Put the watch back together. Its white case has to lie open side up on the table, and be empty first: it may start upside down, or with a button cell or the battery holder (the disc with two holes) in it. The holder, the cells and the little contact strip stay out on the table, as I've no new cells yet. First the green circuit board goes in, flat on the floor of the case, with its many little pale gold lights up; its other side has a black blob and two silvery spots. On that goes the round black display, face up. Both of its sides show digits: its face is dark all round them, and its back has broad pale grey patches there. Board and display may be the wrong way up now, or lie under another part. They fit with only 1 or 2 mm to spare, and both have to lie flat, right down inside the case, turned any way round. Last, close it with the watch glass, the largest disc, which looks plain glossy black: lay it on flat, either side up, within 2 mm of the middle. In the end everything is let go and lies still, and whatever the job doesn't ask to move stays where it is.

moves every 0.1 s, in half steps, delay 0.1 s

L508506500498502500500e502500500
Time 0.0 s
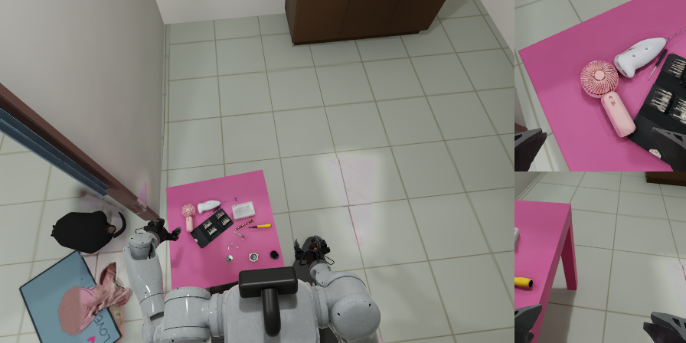C566 R549835314483559579598500521079e575750201 L395834329517582555595502468079e421763226

L533520498494508501500e503504505
L569540496489518502500e508506510
L605556490483528502500e513510515
L633566485479538503500e518512521
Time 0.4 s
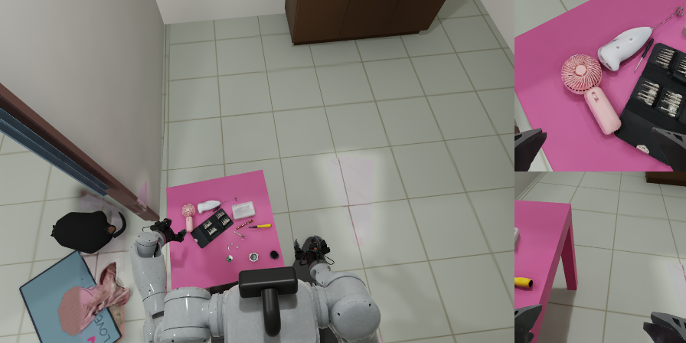C566 R549835314483559579598500521079e575750201 L403839328520585548592501460079e422764227

L654570477478544505500e521514525
L666568468478550507500e524516528
L673564457477556509500e526516531
L672556453479560511500e527514533
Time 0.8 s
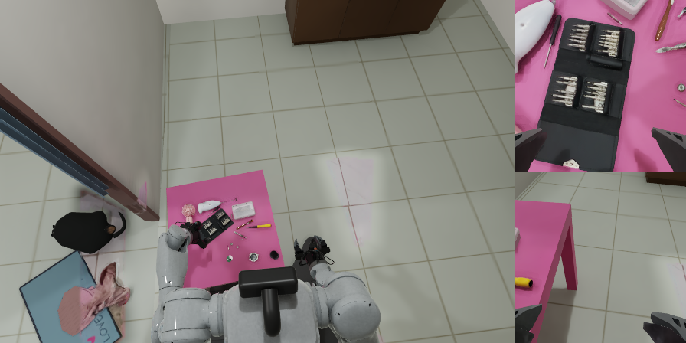C566 R549835314483559579598500521079e575750201 L433853322527593526574497433079e426766231

L663548446482562516500e527514533
L649540443488562518500e527512531
L635530442491562519500e528510529
L616522443495560521500e526508529
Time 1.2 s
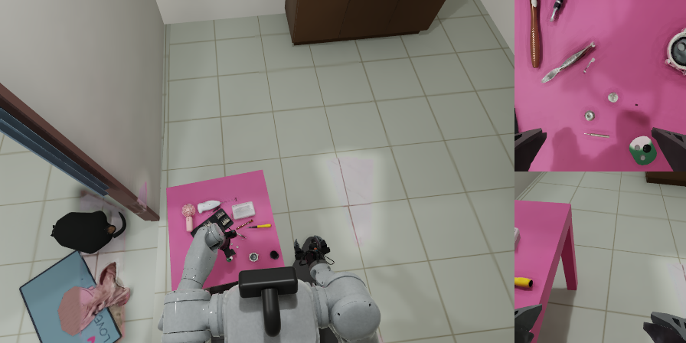C566 R549835314483559579598500521079e575750201 L466864309519598502535495406079e432769238

L602514452499558520500e524508528
L584508458502552519500e523506526
L568504467504544517500e519504523
L551502475505536514500e516504518
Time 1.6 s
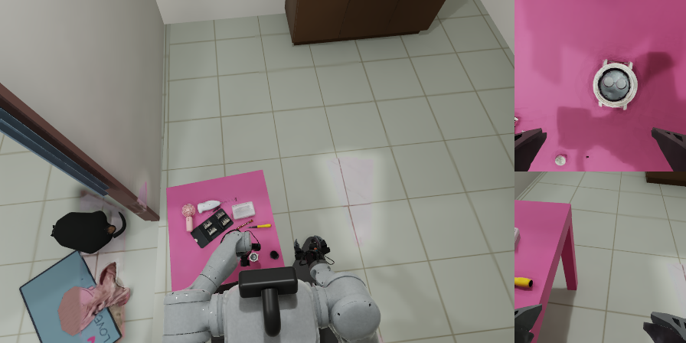C566 R549835314483559579598500521079e575750201 L483866301505600498500498400079e436770243

L537500484504528509500e511502513
L521498491503516505500e506500510
L509498498501506502500e503500505
hold
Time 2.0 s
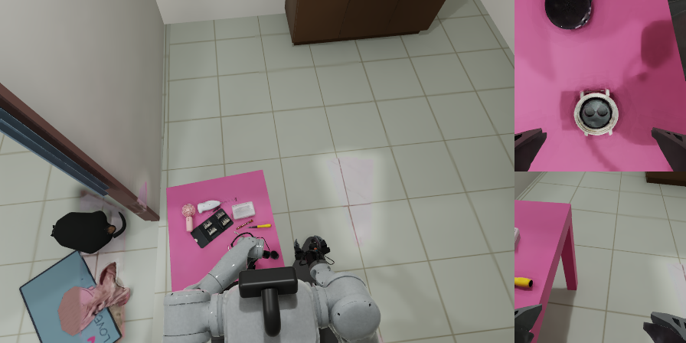C566 R549835314483559579598500521079e575750201 L488866298500600500487500401079e438771245

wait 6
L500502500
L500504500
L500510500500498500484
L501514502500496500484
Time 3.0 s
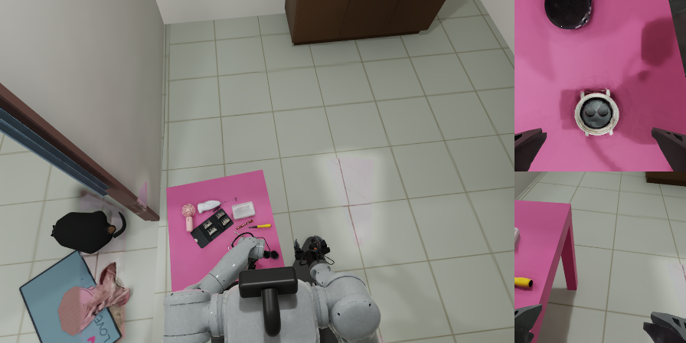C566 R549835314483559579598500521079e575750201 L488866298500600500487500401075e438771245

L500514500500494500476
L500512500500494500484
L500510498498496500491
L501512496498498500486
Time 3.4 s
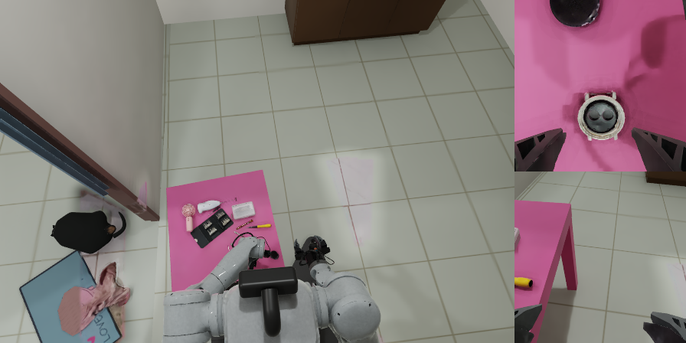C566 R549835314483559579598500521079e575750201 L488868299500600500490500400049e440771245

L500512498500496500487
L500510500500496498493
L500508498499498498494
L499508496498498500495
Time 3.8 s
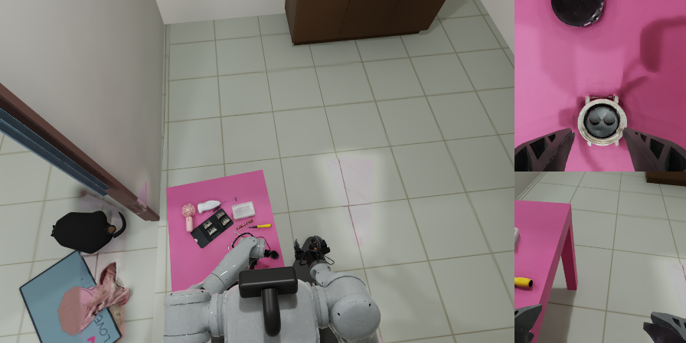C566 R549835314483559579598500521079e575750201 L488870299500600500492500400034e441771245

L501504496
hold
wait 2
L500506498500500500491
L500510498500500500491
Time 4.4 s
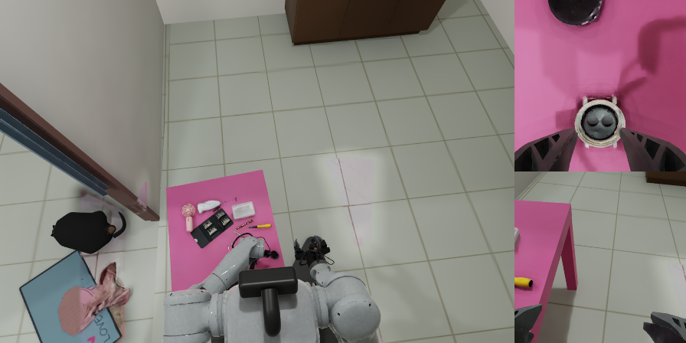C566 R549835314483559579598500521079e575750201 L488871299500600500493500400030e442771245

L501514496500500500482
L503514497500500500487
L503512497498502500493
L501510496
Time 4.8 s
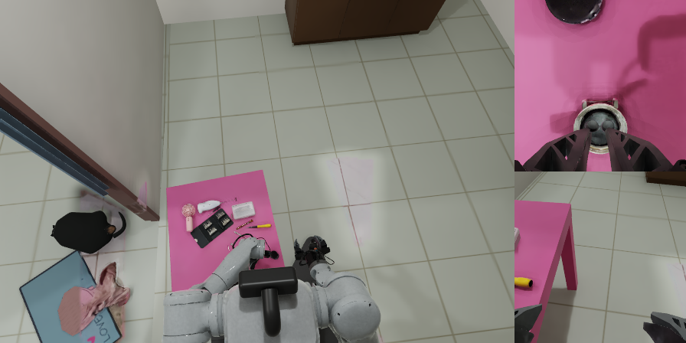C566 R549835314483559579598500521079e575750201 L489874298500600500492500400010e443771245

L500510500
L501510502
L501510502
L500506502
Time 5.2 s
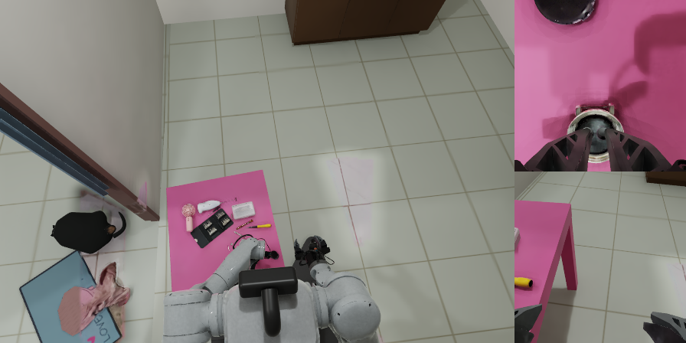C566 R549835314483559579598500521079e575750201 L489875298500600499492499400009e444772246

hold
hold
hold
L500500502500500500491
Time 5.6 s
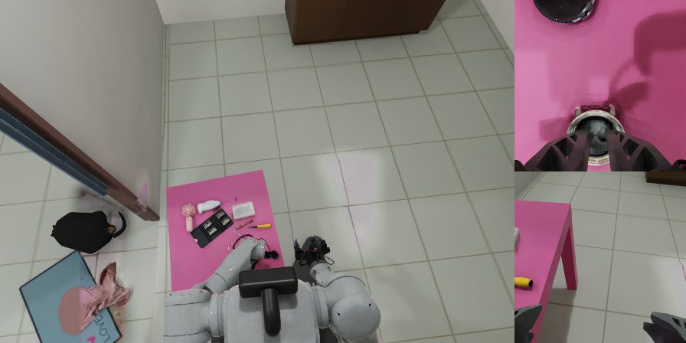C566 R549835314483559579598500521079e575750201 L488876298500600499492499400009e444772246

L500500502500500500491
hold
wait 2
L496490499
L490482500
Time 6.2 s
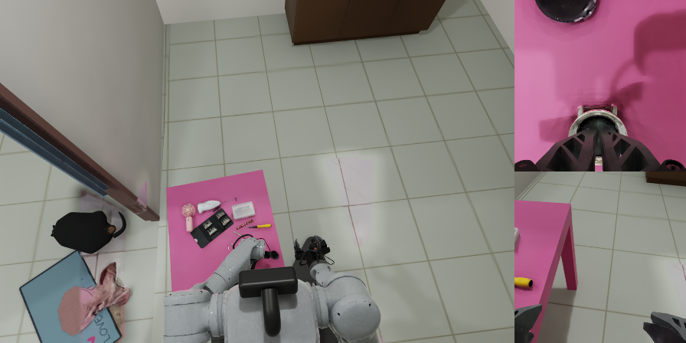C566 R549835314483559579598500521079e575750201 L489875298500600499492499400001e443771245

L468480496
L453486491
L453490491
L471492493
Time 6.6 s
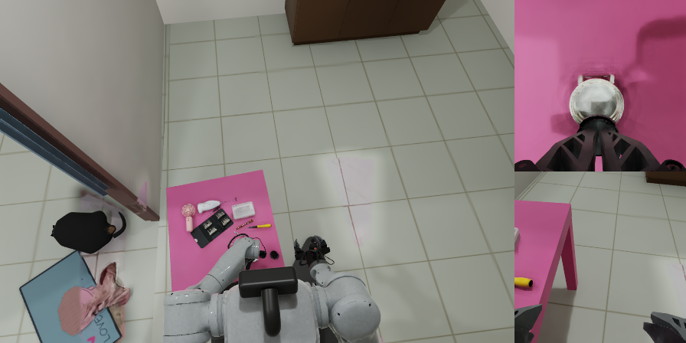C566 R549835314483559579598500521079e575750201 L481872298500600500492500400001e438771244

L479504493
L481512491
L480514491
L481512493
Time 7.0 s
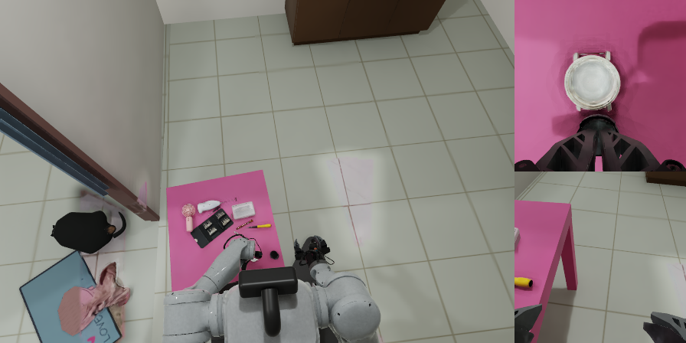C566 R549835314483559579598500521079e575750201 L478873298500600500492500400001e435770242

L483510494
L485510492
L489510493
L491512494
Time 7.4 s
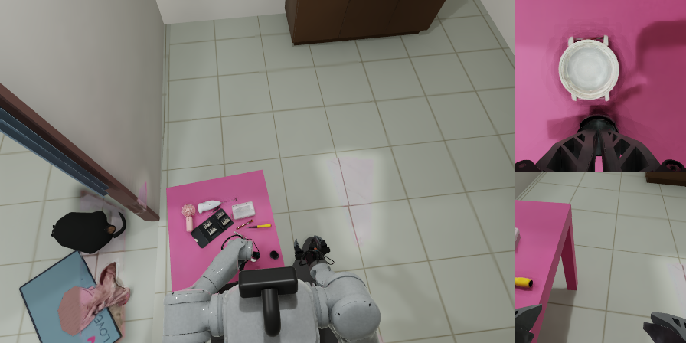C566 R549835314483559579598500521079e575750201 L476875297500600500492500400001e435770242

L493512494
L495508497
L499504498
hold
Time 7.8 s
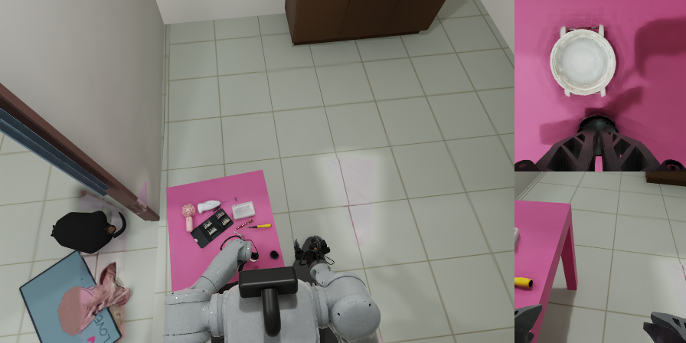C566 R549835314483559579598500521079e575750201 L475876297500600500492500400001e435770242

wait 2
L500500498500500500514
L500500498500500500509
L500500498500500500506
hold
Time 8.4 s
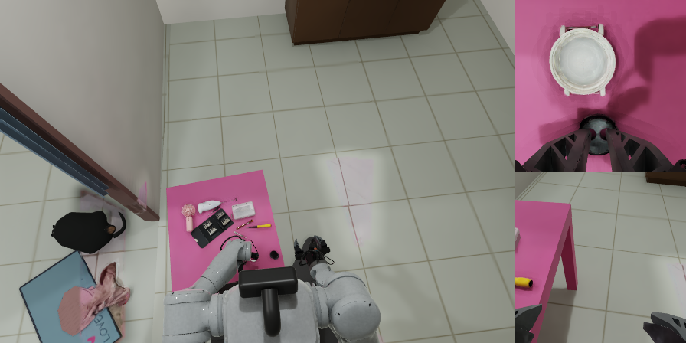C566 R549835314483559579598500521079e575750201 L475876297500600500492500400010e435770242

hold
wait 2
L500494500
L500488500
L496482501500510500500
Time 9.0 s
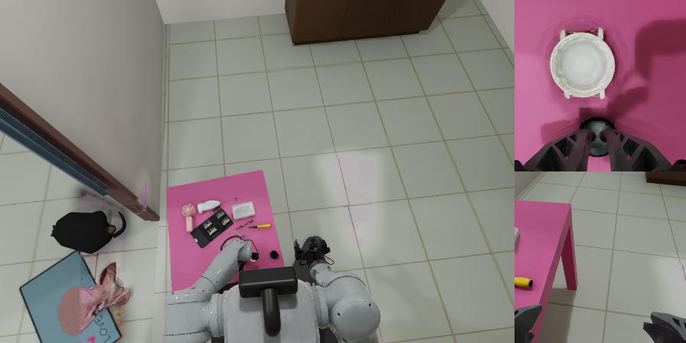C566 R549835314483559579598500521079e575750201 L475875297500600500492500400010e434770242

L494480501500520500500
L492482500502530500500
L491486504502536500500
L489490502500538502505
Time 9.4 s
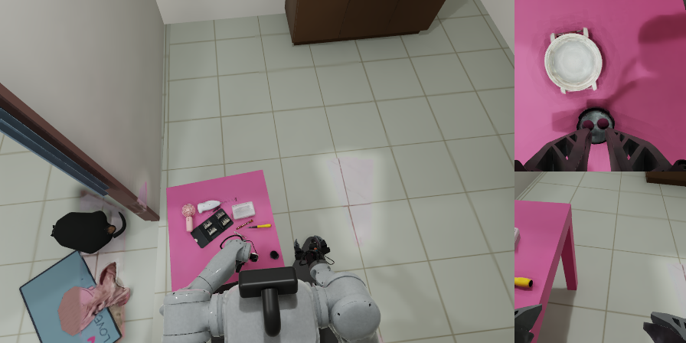C566 R549835314483559579598500521079e575750201 L474872296501600500473500404010e430768243

L491490504501540502505
L491490504502540500505
L489490502500538500500
L486492505500538500500
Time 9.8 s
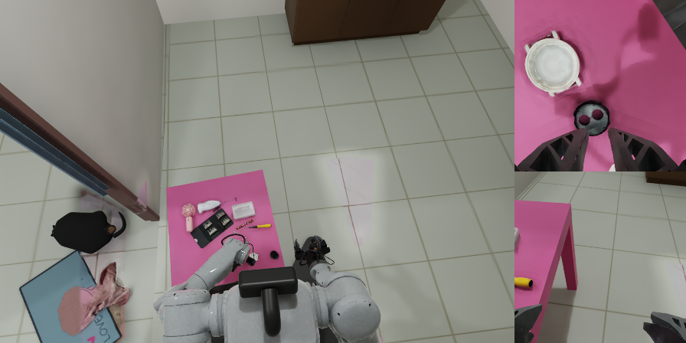C566 R549835314483559579598500521079e575750201 L473870296500600500451500413015e426767245

L486494505502540500500
L485498505501540502505
L485498503500538502505
L485498505500538500505
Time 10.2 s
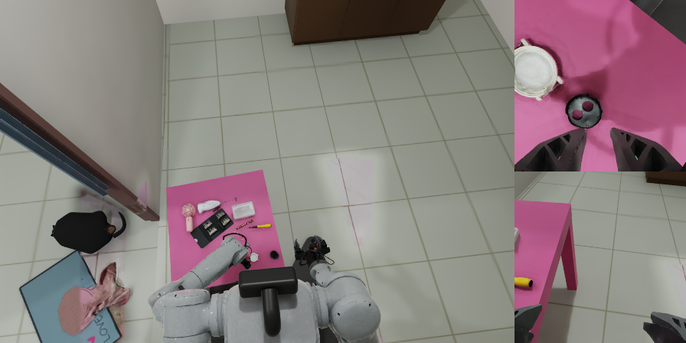C566 R549835314483559579598500521079e575750201 L471870296500600499429500430019e421765248

L483500504502538500500
L485500503501538502500
L487500503501540502500
L486498505502540500505
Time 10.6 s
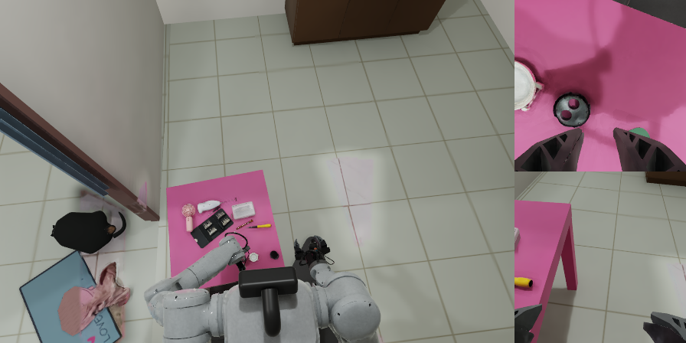C566 R549835314483559579598500521079e575750201 L468870296500600500411500455022e418762251

L483498502500538500505
L483500502500538502505
L485500505501538502500
L485500505502538500500
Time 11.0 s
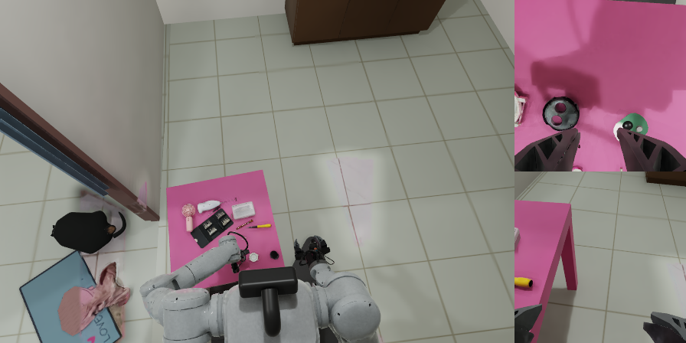C566 R549835314483559579598500521079e575750201 L466870296500600500402500478028e415760254

L483500502500538500500
L483498502500540502505
L483498504500540502505
L483498502500538500505
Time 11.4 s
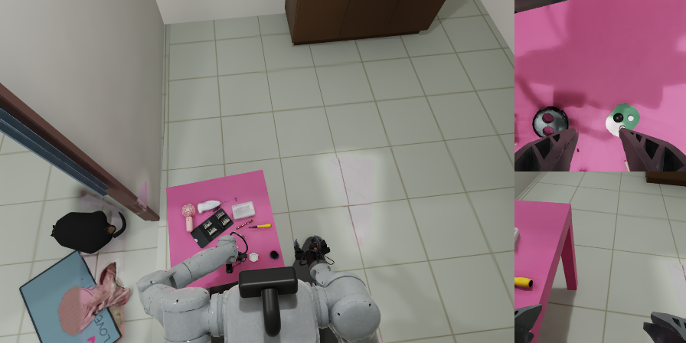C566 R549835314483559579598500521079e575750201 L463870296501600499400501510033e412757257

L483500504502538500500
L483502502501538502500
L485504501500538502500
L487508503500536502500
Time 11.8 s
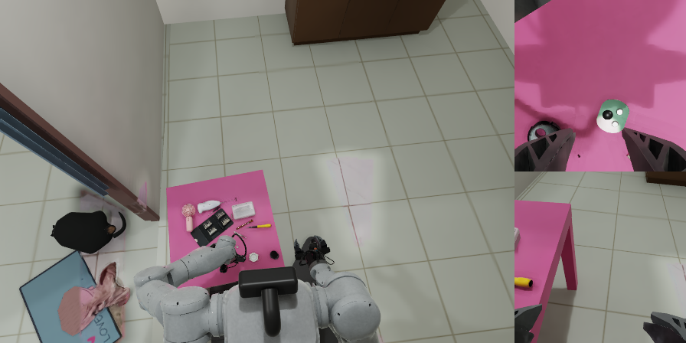C566 R549835314483559579598500521079e575750201 L462870296501600500407501537035e410755261

L485510505501532502500
L487508503501524502500
L490508500500522502500e499486531
L489508502500526502500e500484535
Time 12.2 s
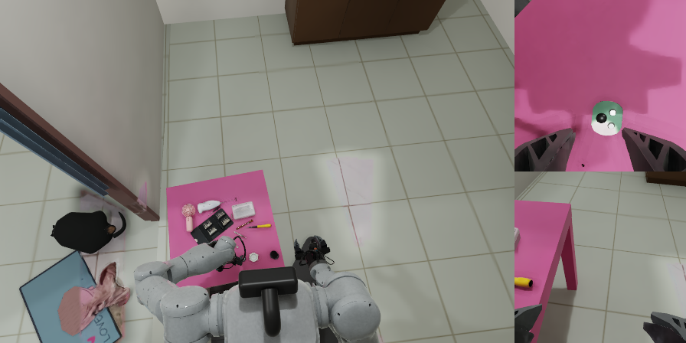C566 R549835314483559579598500521079e575750201 L460871296501600500415501552035e410753264

L488506507501524502500
L493506504501516502500
L493506502500512502500
L495502503500508500500
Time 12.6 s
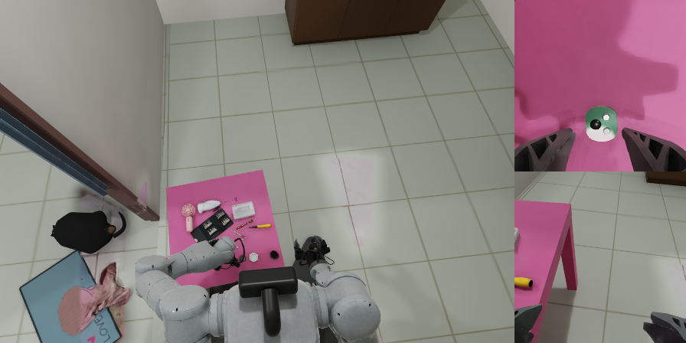C566 R549835314483559579598500521079e575750201 L459873296500600500423500563035e410751268

L495500505
L495500503
L495500503
L495500503
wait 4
